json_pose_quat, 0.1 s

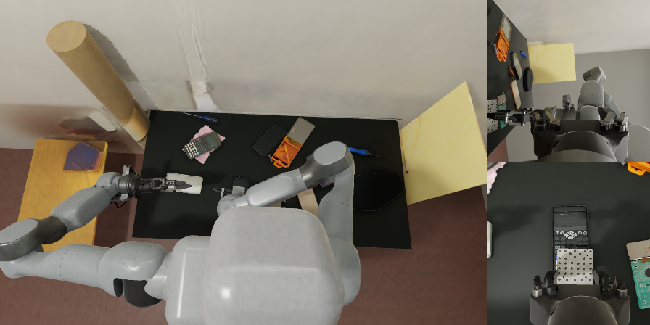R 241 20 47, 18 -3 -98, -14 -99 1, 64. L 275 200 288, 6 -99 11, -9 11 99, 80. Camera 63 -2 1274, 29 0 -96, 4 -100 1
{"right": {"position": [0.241, 0.020, 0.047], "rotation": [0.009, 0.994, -0.068, 0.090], "gripper": 0.064}, "left": {"position": [0.275, 0.200, 0.288], "rotation": [0.744, 0.666, -0.007, 0.052], "gripper": 0.080}}

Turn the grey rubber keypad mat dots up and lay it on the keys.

{"right": {"position": [0.249, 0.020, 0.044], "rotation": [0.010, 0.994, -0.066, 0.089], "gripper": 0.058}, "left": {"position": [0.275, 0.201, 0.287], "rotation": [0.743, 0.667, -0.006, 0.052]}}
